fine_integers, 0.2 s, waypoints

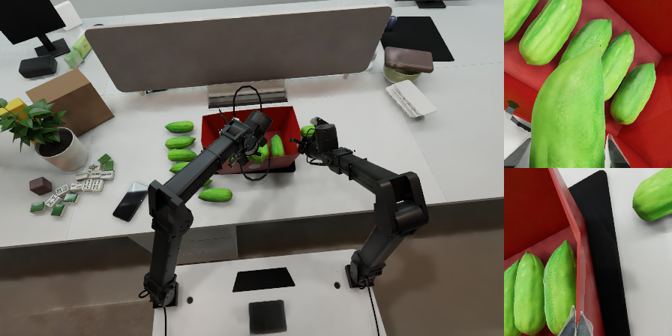R 457 -186 109, 71 28 -65, -15 -84 -53, 3. L 410 3 173, 46 -7 -88, 54 -77 34, 45. Camera -99 29 918, 50 -3 -86, -9 -100 -2
45683,-18588,10920,-24555,4741,-9730,257,40986,343,17267,26854,9465,6262,4534

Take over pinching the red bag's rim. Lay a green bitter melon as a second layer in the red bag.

45756,-18667,11102,-24457,4869,-9764,0,46864,-2512,15726,26834,5554,5764,0
